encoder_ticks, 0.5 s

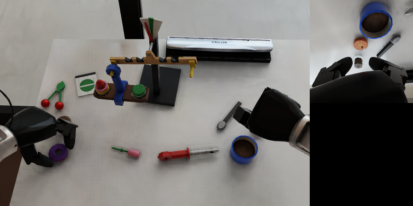R joints -38 -73 62 12 -61 -9 -36, 324 -226 65, 47 -15 -87, 29 96 0, 31, tips -13 58 126, -14 97 123, -48 37 56. L joints -42 57 -59 49 19 -48 9, 283 198 13, -37 -35 -86, 69 -73 0, 39, tips 24 62 123, 27 110 128, 51 42 48. Camera -3 -26 708, 50 2 -87, -2 -100 -4
1613,1223,2753,2184,1352,1947,1634,31,-13,58,126,-14,97,123,-48,37,56,1574,2693,1377,2604,2259,1505,2149,39,24,62,123,27,110,128,51,42,48

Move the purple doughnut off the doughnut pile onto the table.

1613,1223,2753,2184,1352,1947,1634,36,-13,58,126,-14,97,123,-48,37,56,1574,2690,1375,2614,2264,1500,2155,36,24,62,123,27,110,128,51,43,48
